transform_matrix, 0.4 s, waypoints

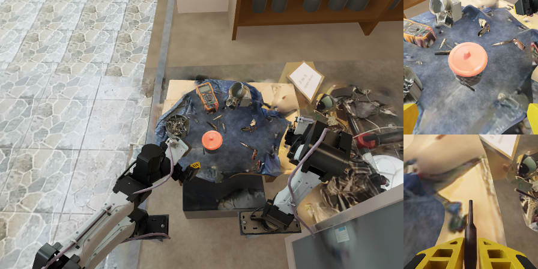R 362 -403 1, 80 -19 -58, -23 -97 0, 10. L 215 50 138, 57 -67 -48, -76 -65 -1, 93. Camera -115 3 910, 47 -1 -89, -4 -100 -1
right matrix: 0.560 -0.232 0.795 0.362 -0.137 -0.973 -0.187 -0.403 0.817 -0.004 -0.577 0.001; gripper: 0.010
left matrix: 0.302 -0.761 0.574 0.215 -0.370 -0.649 -0.665 0.050 0.879 -0.011 -0.478 0.138; gripper: 0.093

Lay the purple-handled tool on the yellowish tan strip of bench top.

right matrix: 0.557 -0.239 0.796 0.364 -0.138 -0.971 -0.195 -0.404 0.819 -0.001 -0.574 0.003; gripper: 0.000
left matrix: 0.302 -0.761 0.574 0.215 -0.370 -0.648 -0.665 0.050 0.879 -0.011 -0.478 0.138; gripper: 0.094
